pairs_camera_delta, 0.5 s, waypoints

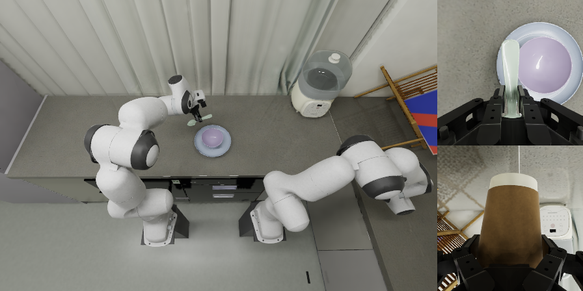R 835 72 1118, 3 -69 73, -100 -6 -1, 78. L -111 -161 1184, 26 42 87, 26 84 -48, 16. Camera 1137, 2 -47 -88

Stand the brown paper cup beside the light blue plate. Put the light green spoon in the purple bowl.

R: position x=-200 y=-54 z=+8 rotation rx=+1.8 ry=-9.6 rz=-20.1 grip=+1 | L: position x=+108 y=+66 z=+13 rotation rx=+4.3 ry=+6.7 rz=-4.1 grip=-16
